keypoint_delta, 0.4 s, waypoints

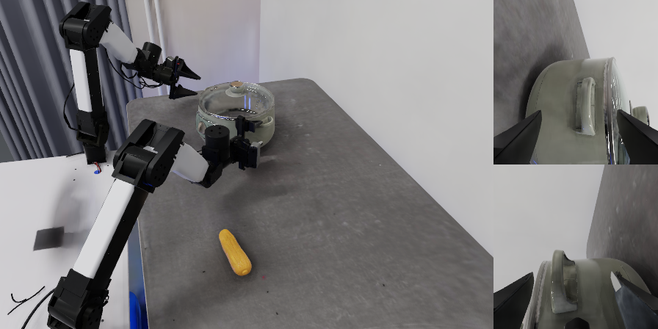R 34 590 916, 64 4 77, -2 100 -4, 66. L -175 569 1181, 95 28 -12, 25 -94 -22, 65. Camera 692, 0 61 79, 100 0 0

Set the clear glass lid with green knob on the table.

R498495499500493499501502501 L498499500501496499499505501
